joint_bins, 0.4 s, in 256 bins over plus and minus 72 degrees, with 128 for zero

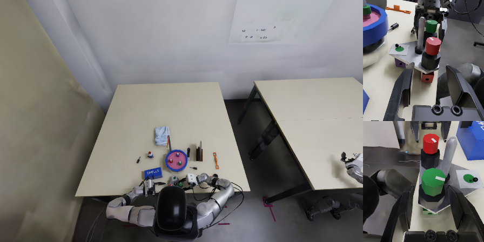R joints -69 -60 108 1 61 -36 39, 189 -20 51, -17 93 -33, 98 18 -2, 44. L joints -22 82 -70 -8 -54 -45 -37, 173 83 70, 18 -96 -20, -98 -19 3, 42. Camera -65 -41 1072, 62 1 -79, 0 -100 -2

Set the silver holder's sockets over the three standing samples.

128 128 128 128 128 128 128 124 128 128 128 128 128 128 128 138
